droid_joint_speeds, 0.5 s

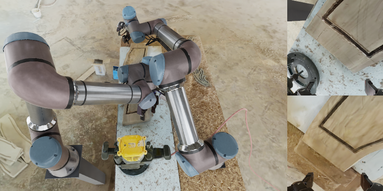R joints 110 -36 54 -126 -99 -15, 813 13 93, 36 -3 -93, -51 83 -23, 87. L joints 24 -70 108 -111 -119 -288, 199 -61 104, -55 3 -84, 61 -67 -42, 88. Camera -188 -8 990, 51 -3 -86, -5 -100 1

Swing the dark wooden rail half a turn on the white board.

[0.01, 0.04, 0.04, -0.09, 0.00, -0.01, 0.00, 0.00, 0.08, 0.04, -0.12, 0.00, 0.00, 0.00]
